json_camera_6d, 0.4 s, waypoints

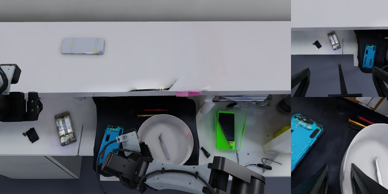R -33 177 835, -3 -30 95, 94 -34 -8, 37. L -326 26 597, 0 4 100, 100 -2 1, 98. Camera 856, 3 -49 -87
{"right": {"position": [-0.033, 0.177, 0.835], "rotation": [-0.345, -0.892, -0.293, 0.938, -0.338, -0.078], "gripper": 0.037}, "left": {"position": [-0.326, 0.026, 0.597], "rotation": [-0.021, -0.999, 0.044, 1.000, -0.020, 0.006], "gripper": 0.098}}

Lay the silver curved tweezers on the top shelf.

{"right": {"position": [-0.050, 0.144, 0.776], "rotation": [-0.306, -0.900, -0.311, 0.950, -0.311, -0.034], "gripper": 0.038}, "left": {"position": [-0.326, 0.026, 0.597], "rotation": [-0.020, -0.999, 0.043, 1.000, -0.020, 0.006], "gripper": 0.098}}
